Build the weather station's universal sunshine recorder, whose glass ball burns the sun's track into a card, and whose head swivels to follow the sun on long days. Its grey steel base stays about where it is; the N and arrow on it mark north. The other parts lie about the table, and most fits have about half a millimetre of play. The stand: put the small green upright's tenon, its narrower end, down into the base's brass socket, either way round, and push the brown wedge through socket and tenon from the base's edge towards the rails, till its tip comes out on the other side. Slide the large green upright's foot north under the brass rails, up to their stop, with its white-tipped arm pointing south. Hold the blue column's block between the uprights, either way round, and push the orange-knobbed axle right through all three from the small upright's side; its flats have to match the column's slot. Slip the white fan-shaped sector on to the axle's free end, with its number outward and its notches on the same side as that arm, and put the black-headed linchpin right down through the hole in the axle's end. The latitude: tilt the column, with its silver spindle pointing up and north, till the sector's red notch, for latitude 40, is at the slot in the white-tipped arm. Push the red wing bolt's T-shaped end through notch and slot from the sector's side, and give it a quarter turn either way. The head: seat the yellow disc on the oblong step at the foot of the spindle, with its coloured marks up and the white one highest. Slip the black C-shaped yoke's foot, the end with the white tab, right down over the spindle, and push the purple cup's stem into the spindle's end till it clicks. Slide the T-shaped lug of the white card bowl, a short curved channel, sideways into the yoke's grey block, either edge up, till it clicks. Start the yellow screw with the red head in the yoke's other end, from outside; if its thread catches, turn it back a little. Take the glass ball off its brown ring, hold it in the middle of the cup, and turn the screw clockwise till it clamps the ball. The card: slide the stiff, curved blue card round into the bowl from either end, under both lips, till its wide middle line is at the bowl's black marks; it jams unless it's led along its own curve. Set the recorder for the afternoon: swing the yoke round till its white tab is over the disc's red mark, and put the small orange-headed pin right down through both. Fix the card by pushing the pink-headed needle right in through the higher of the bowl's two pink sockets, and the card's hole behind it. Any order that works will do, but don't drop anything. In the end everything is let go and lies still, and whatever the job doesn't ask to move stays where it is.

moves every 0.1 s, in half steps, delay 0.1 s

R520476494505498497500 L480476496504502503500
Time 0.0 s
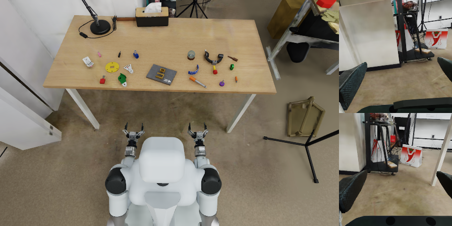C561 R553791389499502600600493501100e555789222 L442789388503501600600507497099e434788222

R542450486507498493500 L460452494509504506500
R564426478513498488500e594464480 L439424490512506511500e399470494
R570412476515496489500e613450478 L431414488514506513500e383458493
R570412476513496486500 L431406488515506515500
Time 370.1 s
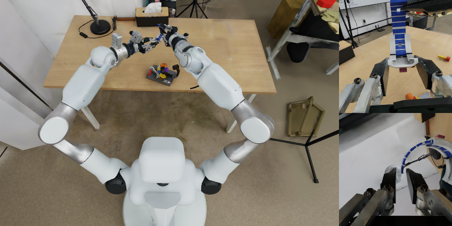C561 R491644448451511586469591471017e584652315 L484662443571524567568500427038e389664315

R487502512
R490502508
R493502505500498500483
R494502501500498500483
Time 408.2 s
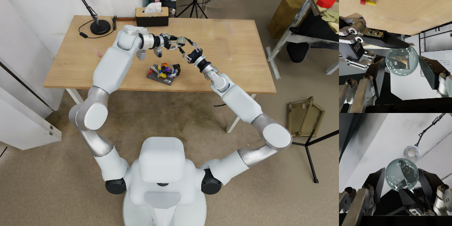C561 R517663443434474571433562460050e613674312 L518663441579539547448502585050e425649323

R500500500500500500510
R500502500500500500508
L503496496
L503496496
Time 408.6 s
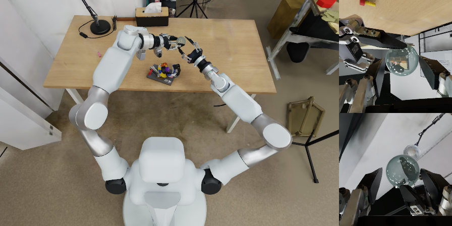C561 R517663443434474570433562460059e613674312 L518663442579539547447503585050e424650324

L501496496
hold
hold
hold
R518508481
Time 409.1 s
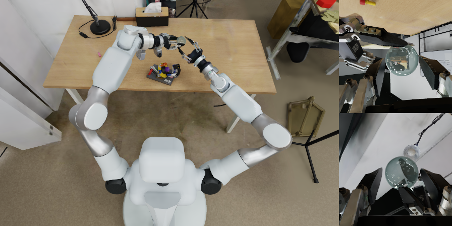C561 R517663443434474570433562460059e614675311 L518663441579539548447502585050e424649323

R536516462
R542518464490498510500
R532520474482496519500
R523516486477496524500
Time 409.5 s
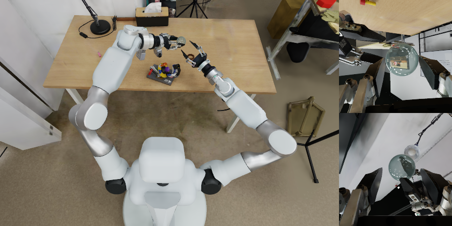C561 R523666437435474571430557457059e619679306 L518663441579539547448502585050e424649323

R520516494472498525500
R515512495474496527500 Le491506506
R514510493474496529500 Le488508508
R515514497472496529483 L499502504
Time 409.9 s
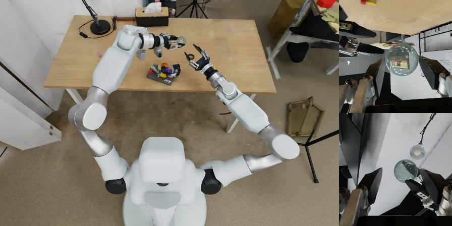C561 R528669436438476575422533447059e623683303 L518662441579539547448502585050e424650324

R513514495474496527483 L499506504
R517514497476498530488
R517514495474498529500
R517514497474498529500
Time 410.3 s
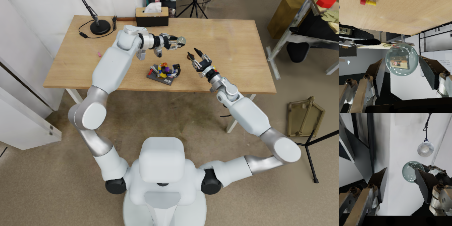C561 R532673436442479579419505441043e626688301 L518663441579539547448503585050e423650324

R517510497476498530500
R517514497476500530500
R517514497476500530500
R515514495476498530500
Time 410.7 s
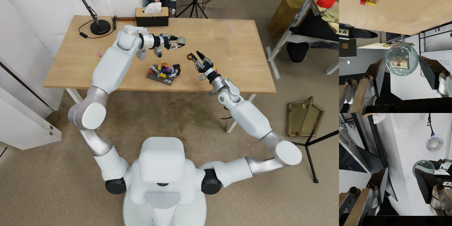C561 R535676436446482582421476443043e628692299 L518663441579539547448502585050e423650324

R517514497476500530500
R519514498475502532500
R515514497475500532500
R517514497478500530500
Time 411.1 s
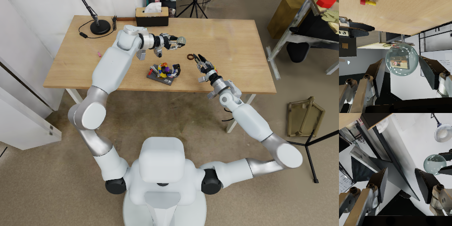C561 R539679436450486585430449450043e630695297 L518663441579539547448502585050e423650324

R519512498478502530500
R517512497477502532500
R515512495477502532500
R519514498477504532500
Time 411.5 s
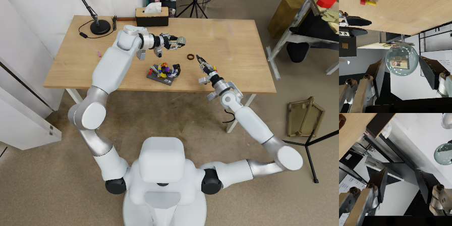C561 R543682435454490588444426462043e631698296 L518663441579539547448502585050e423650324

R519512498479504532500
R517512497479504532500 Le493506505
R519512498479506532500 Le493506505
R517512497481506533500
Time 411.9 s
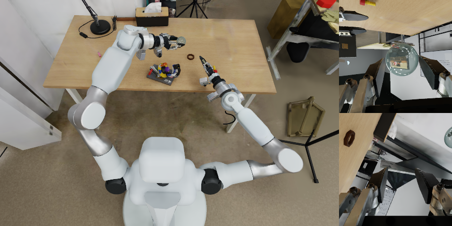C561 R547686435459494591463410478043e632701295 L518663441579539547448502585050e422651325

R517512497481506533500
R519514498479506532500
R519512498481506533500
R519512498481508533500
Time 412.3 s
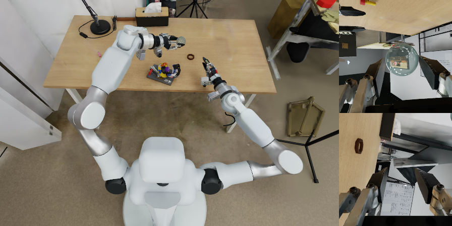C561 R550689435464499593485401493043e633703294 L518663441579539547448503585050e422651325

R519512498481508533500
R517510497483508533500
R518514500483510533500
R517512497483510533500
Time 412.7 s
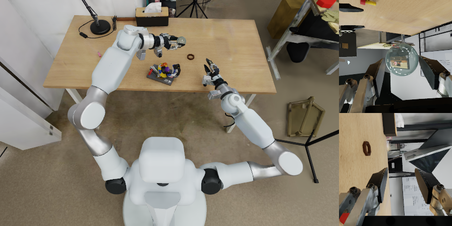C561 R554692435469504595509401507043e633705293 L519663441579539547448502585050e422651325

R517510497483510535500
R519510498485512534500
R518512500485512534500
R518512500485512534500
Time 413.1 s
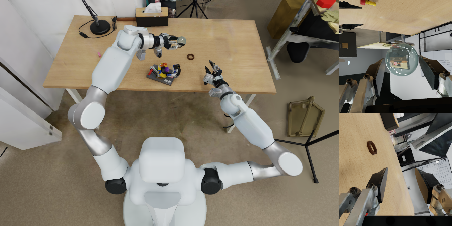C561 R558695434476510596535408518043e633706293 L518663441579539547448502585050e422651325

R521510498485512534500
R519512498485512534500
R518512500487514534500
R518512500487514534500e498486498
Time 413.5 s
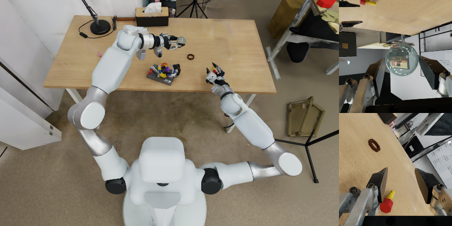C561 R562698434481515597558422524043e634706293 L518663441579539547448502585050e422651325

R517512497485514532500e496482497
R519510498485516532500
R520512500487516532500
R518510502489516533500
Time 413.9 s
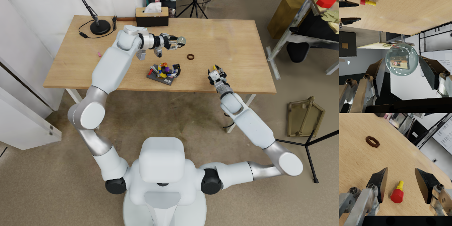C561 R566701434487522597578442524043e633705293 L518663441579539547448502585050e422651325

R518512502487516532500
R518510500487516532500e496480497
R520508500487516532500e495478495
R522510500489516533500
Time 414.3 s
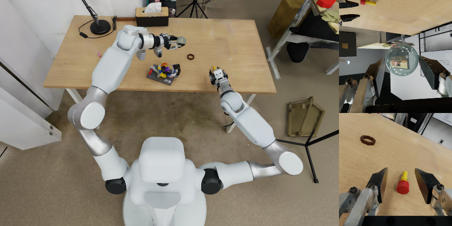C561 R569705434492529595592466518043e633703294 L518663441579539547448502585050e422651325

R522512502489518533500
R520512500489518533500
R518510500489518533500
R512516500494512521500e496486497
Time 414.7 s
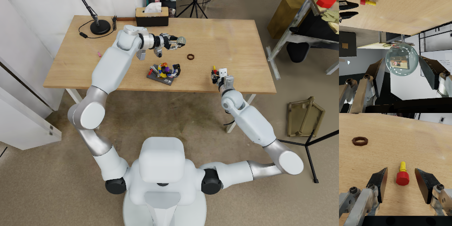C561 R573708434496536593599491508043e632701294 L518663441579539547448502585050e422651325

R505520503498504508500e497488495
R502524500498502502500
R502518498
R500514498500502502500
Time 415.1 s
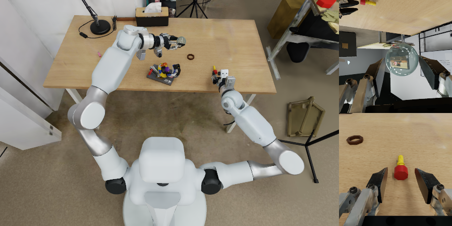C561 R575711434497537593600497504043e632700293 L518663441579539547448502585050e422651325

R502516500
R504518501497502504500
R504518499
R504510499
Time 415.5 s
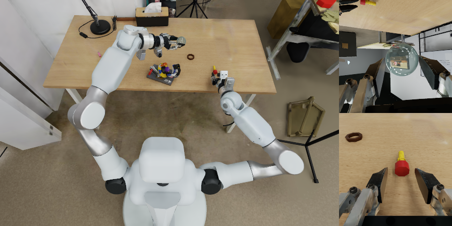C561 R574714434497538593600499504043e632701293 L518663441579539547448502585050e422651325

R502506500
hold
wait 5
R500506510
R500510518
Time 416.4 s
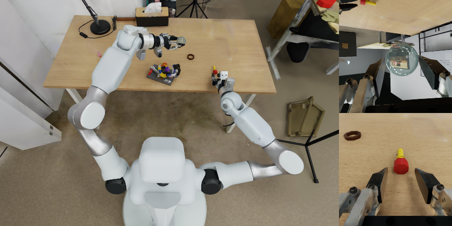C561 R575715434497538592600499503043e632701293 L518663441579539547448502585050e422651325

R502510521
R502508519
R501506515502502500500
R500506512
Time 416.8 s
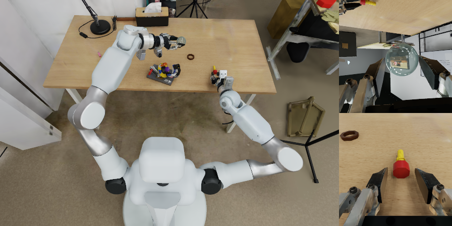C561 R575717437497538592600499503043e631699296 L518663441579539547448502585050e422651325

R500506512
R502506513
R502504511
R501502506500500500470
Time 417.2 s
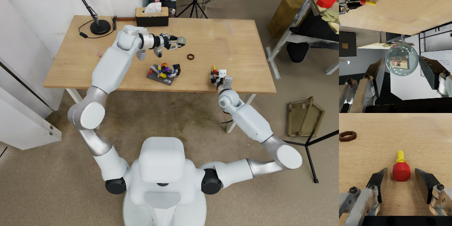C561 R575718440498537593600500502043e631698297 L518663441579539547448502585050e422651325

R500500502500500500470
R500500502500500500479
R500500502500500500489
R500500500500500500489
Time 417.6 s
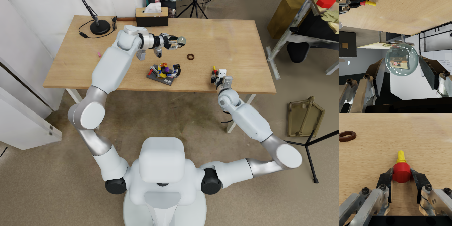C561 R575718441498537593600500502025e630697298 L518663441579539547448502585050e422651325

R500500500500500500489
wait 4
R504472501 L495494495508506500490
R505444503503500496490 L490486490516512501490
R520424512511502486490 L485486483522518504490
R533428517515506477490 L486488481523520507490
R528452514512506480490 L486492487516514503490
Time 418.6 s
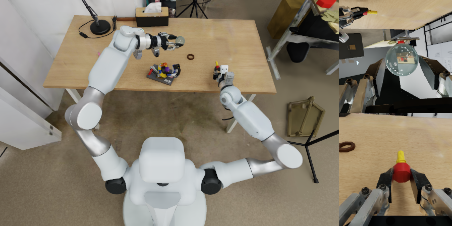C561 R578708442502534594600493501025e629695298 L516661439582535544456490589050e419652324

R528454514512504480490 L488496487515514505490
R537448518515506475490 L487500485519518508490
R534452515512506480490e491476496 L488500489515514505490e484512507
R528452512512506480490e491474496 L484502491517514508490e484512509
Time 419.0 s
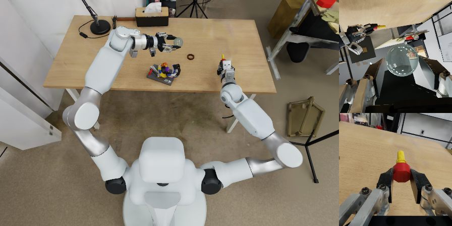C561 R584699445510523597597477496025e628693298 L514660436586534539467477592050e416653324

R534438515518506473490 L487506483518520510490
R526452511514504480490 L490504488515516507490
R523452509512504480490 L487506491514516509490
R525436509515506475490 L486514487516520513490
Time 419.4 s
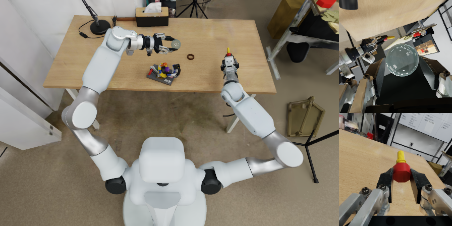C561 R590688448516511598592463489025e627689298 L511662433588535532481465592050e414655326

R519448506512506480490 L487510493512514511490
R516450503514506480490e488476498 L489516494512514511490
R518436504517506475490e489474496 L488522487515520515490
R514446503514504480490 L489520492512514513490
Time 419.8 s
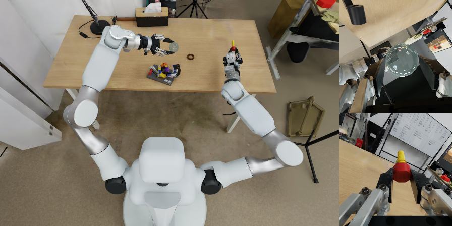C561 R593677449521498598584449481025e626686298 L509665431588541525496454589050e415656328

R512446500514506480490 L489520494512514513490
R509436498517506475490 L487526485515518517490
R507444497514504480490 L489522492512514513490
R509444496514506480490 L489526492509514514490e502510513
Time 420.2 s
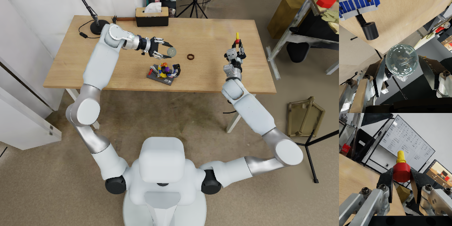C561 R595666449522485596575440473025e624683298 L506670429586547519510447584050e416657330

R507430495517506475490 L488536489512518519490
R503444496514504480490 L494526491510514512490
R503446495515506478490 L492530488509514516490
R498434491520506473490 L487542485512518523490
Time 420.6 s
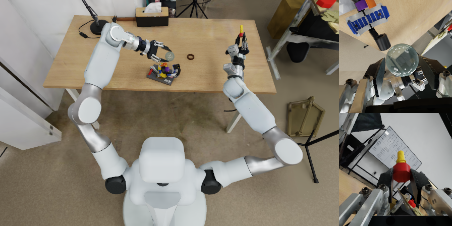C561 R596654448522470593563432463025e623681298 L503676426582556514526443578050e417658332

R500448492514504482490 L493532493509512516490
R498452491514504480490 L491538492507512516490
R491436486520506471490 L487554485509518524490
R494456491514504482490 L492540488507512518490
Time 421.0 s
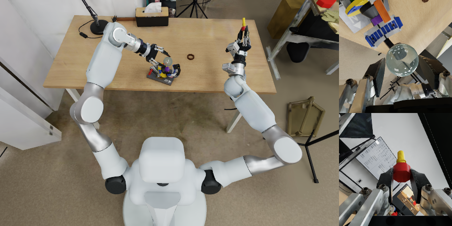C561 R595642447519456588550427453025e621678299 L501684424575566510542442570050e418658333

R490454488514504482490 L496532491505510513490e494508507
R481438482520506471490 L489538492507512516490e492510509
R488456487514504480490 L498526489504510509490
R486462487512504482490 L503512495
